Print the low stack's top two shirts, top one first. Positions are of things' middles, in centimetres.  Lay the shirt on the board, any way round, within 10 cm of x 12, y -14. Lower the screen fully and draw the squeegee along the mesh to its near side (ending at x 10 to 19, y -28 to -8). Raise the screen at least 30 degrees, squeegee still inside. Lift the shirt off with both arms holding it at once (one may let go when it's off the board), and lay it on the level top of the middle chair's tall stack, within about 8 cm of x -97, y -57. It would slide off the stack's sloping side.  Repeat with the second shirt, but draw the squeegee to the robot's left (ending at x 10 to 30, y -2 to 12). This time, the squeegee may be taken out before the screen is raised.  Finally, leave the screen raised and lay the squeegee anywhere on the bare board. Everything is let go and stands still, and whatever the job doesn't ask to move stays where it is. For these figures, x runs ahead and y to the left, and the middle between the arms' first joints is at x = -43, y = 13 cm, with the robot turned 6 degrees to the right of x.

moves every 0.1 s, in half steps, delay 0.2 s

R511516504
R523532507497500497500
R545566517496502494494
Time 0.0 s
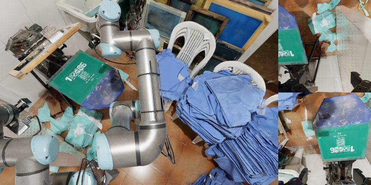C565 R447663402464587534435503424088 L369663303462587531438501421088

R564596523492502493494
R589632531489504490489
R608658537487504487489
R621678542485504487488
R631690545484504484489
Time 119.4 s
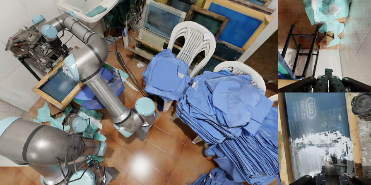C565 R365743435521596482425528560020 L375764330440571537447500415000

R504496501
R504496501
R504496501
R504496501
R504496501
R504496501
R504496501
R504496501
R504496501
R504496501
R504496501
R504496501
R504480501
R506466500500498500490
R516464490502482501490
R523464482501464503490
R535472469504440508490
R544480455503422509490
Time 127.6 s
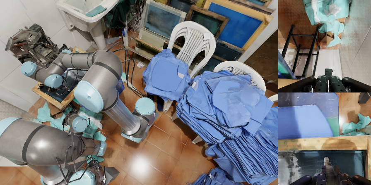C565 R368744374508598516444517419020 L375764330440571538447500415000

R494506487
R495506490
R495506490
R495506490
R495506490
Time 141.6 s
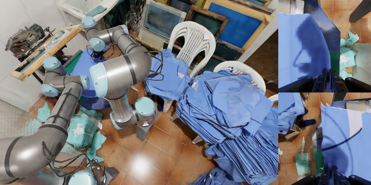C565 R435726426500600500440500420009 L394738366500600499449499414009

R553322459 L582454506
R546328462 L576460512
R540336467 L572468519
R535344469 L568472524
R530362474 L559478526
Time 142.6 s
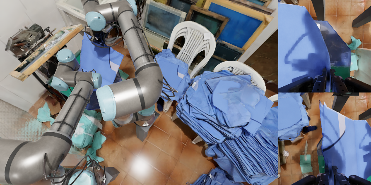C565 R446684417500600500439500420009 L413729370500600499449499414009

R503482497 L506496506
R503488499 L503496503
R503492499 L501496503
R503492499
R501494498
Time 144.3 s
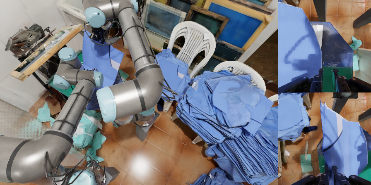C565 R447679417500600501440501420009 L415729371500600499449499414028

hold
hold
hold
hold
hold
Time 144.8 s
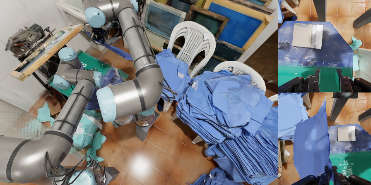C565 R447679417500600500440501420009 L415729371500600499449499414034

hold
hold
hold
R515498513495500496491 L489496484
R529496526490502491491 L477490467
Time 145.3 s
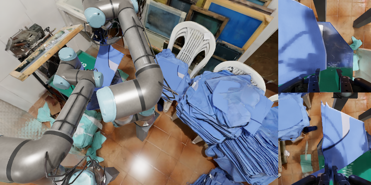C565 R447679417500600500440500420009 L415729371500600499449499414034

R560494553483506480491 L451478431
R587490575476508471491 L429468401
R617490593473514468491 L407458371
R639490604471520467491 L393450350
R658490608475528473491 L386436334
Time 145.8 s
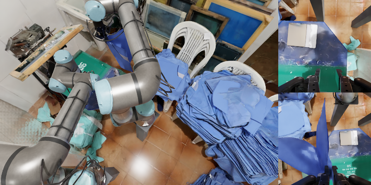C565 R453679422507600494438500421009 L410726365500600499449499414034

R670492610478536478491 L380426326
R685494611484544484491 L388416333
R697496611487550489491 L398408343
R711498600490558492491 L419418373
R719498588492562493491 L438430400
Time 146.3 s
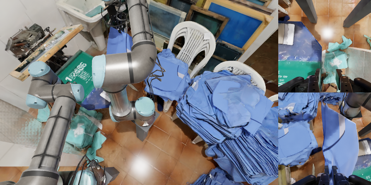C565 R479678440518596478425499434009 L392715339500600499449500414034

R726500563493568496491 L461452433
R726500542495570496491 L476470458
R725500512497572497491 L488482479
R721500492497572497491 L493490489
R719502466498574499491 L497494497
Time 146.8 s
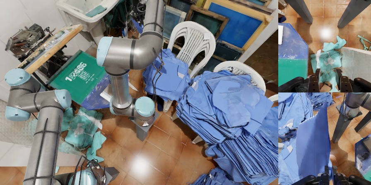C565 R508678450513594470409499459009 L385707327500600499449499414034

R722502446498576499491 L498496499
R723502430500580500491
R723504417500582500491
R719502409500580500491
R714504404500578500491
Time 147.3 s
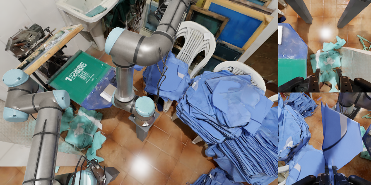C565 R545678444500594466400500501009 L384706326500600499449499414034

R707504401500572500491
R699506399500568500491
R702510389500564500491
R706514378500562500491
R701518368500556500491
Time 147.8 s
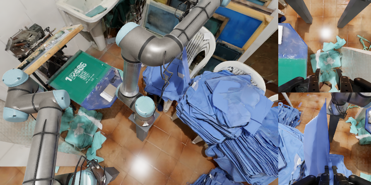C565 R576679430487594468408500538009 L384706326500600499449499414034

R696520362503550499491
R684522360503542499491
R676522360505534497491
R672520358509526492491
R670520358512520489491
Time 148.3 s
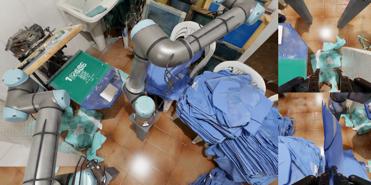C565 R603682412479594473420500560009 L384706326500600499449500414034

R668516359515514486491
R665516362518510483491
R662516364521506482491
R660516365521502482491
R660518365518502483491
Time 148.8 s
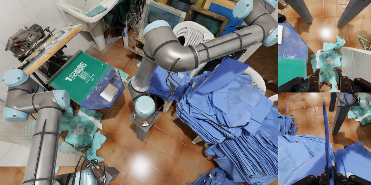C565 R631685390483597482427500568009 L384706326500600499449500414034

R660518365518500485491
R659526367516500484491
R659532367515500486491
R656548370513500485491
R653560371513500485491
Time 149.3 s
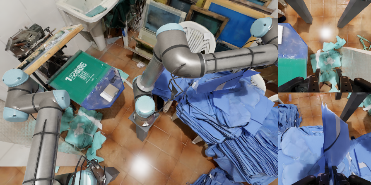C565 R652688372490599490427500568009 L384706326500600499449500414034

R648578376513500487491
R643592378512500489491
R636608385509500490491
R628622390509500492491
R619636400506500496491
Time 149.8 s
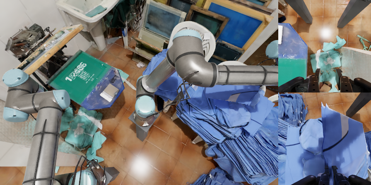C565 R677699352497600498427500568009 L384706326500600499449499414034

R611648406
R599656415
R591660422
R579664431
R571666437
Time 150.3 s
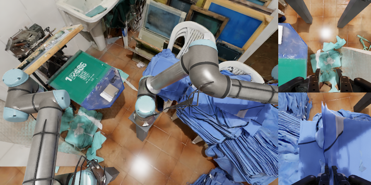C565 R694720338499600500427499568009 L384706326500600499449499414034

R558650450
R547636459
R532616473
R519600481
R510586489
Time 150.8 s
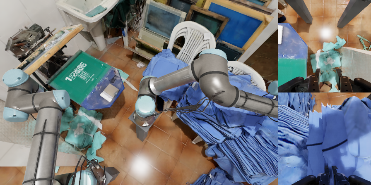C565 R702741330499600500427500568009 L384706326500600499449499414034

R504576493
R504554495
R501536496
R501520496
R501512498
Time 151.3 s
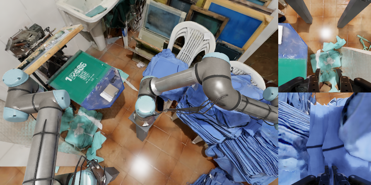C565 R704753329499600500427499568009 L384706326500600499449499414034

R501506498
R501504498
hold
hold
hold
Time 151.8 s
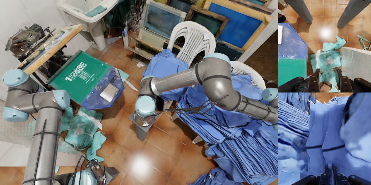C565 R704755329499600500427499568009 L384706326500600499449499414034

hold
hold
hold
hold
R500500500500500500525
R500500500500500500525
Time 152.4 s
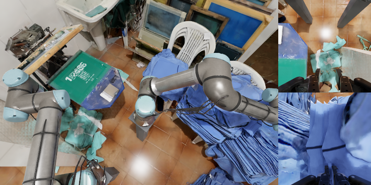C565 R704755329499600500427499568009 L384706326500600499449499414034

R500500500500500500525
R500500500500500500525
R500500500500500500515
hold
hold
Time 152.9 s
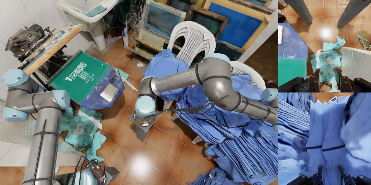C565 R704755329499600500427499568033 L384706326500600499449499414034

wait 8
R497480501
R495462503
R492422506
R491386508
R477358518
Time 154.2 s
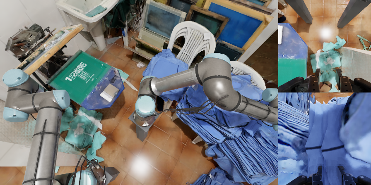C565 R704755329499600500427499568034 L384706326500600499449499414034

R465344529
R441334546499500497507
R421328561499500497507
R404326574499500497511
R392328580501500498511
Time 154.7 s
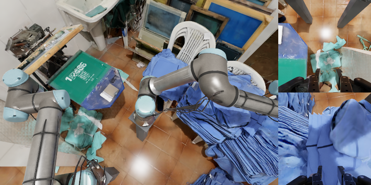C565 R699732332499600500427499568034 L384706326500600499449499414034

R394338579500500500509
R397350576500500500508
R416378563500500500506
R431402551500500500505
R453434535
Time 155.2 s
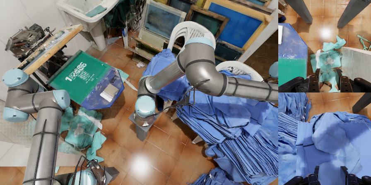C565 R685711343499600500427500568047 L384706326500600499449499414034

R472458522
R483476513
R491486508
R496492505
R497494503
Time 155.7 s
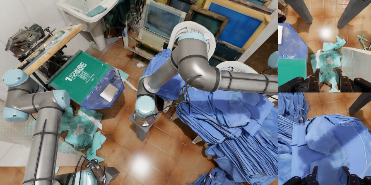C565 R678701347499600500427499568050 L384706326500600499449499414034

R499496502
hold
hold
hold
hold
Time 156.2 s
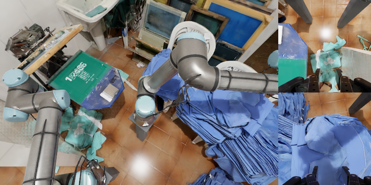C565 R678700348499600500427500568050 L384706326500600499449499414034

hold
hold
hold
hold
hold
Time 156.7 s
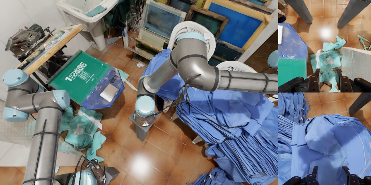C565 R678700348499600500427500568050 L384706326500600499449499414034

hold
hold
hold
hold
hold
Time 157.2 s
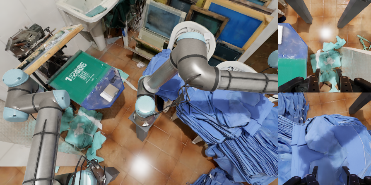C565 R678700348500600500427500568050 L384706326500600499449499414034

done
